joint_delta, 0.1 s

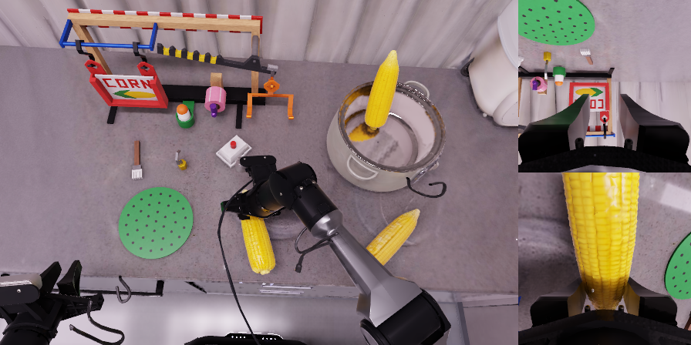R joints 34 119 -104 16 66 16, 361 11 58, 7 32 -94, -23 93 30, 41. L joints 6 34 -36 -1 43 2, 207 323 174, 82 9 -57, -10 100 1, 28. Camera 139 0 772, 40 -1 -91, 3 -100 2

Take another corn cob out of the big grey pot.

R501502493469496512459 L500500500500500500501
